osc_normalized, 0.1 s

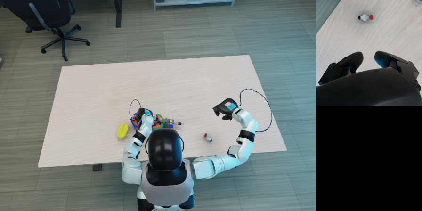R 280 -308 222, -1 1 -100, 70 72 0, 20, tips -11 68 125, -10 95 123, -47 42 56. L 328 122 61, -28 35 -89, 90 -22 -37, 84, tips 17 30 126, 19 129 131, 46 40 54. Camera -112 27 1105, 47 -1 -88, -5 -100 -2

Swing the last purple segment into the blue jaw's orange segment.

[0.000, 0.000, 0.000, 0.000, 0.000, 0.000, 0.45, 0.000, 0.000, 0.000, 0.000, 0.000, 0.000, 0.000, 0.000, 0.000, -0.002, -0.003, 0.001, 0.000, 0.000, 0.000, -0.92, 0.000, 0.000, 0.000, 0.000, 0.000, 0.000, 0.000, 0.000, 0.000]
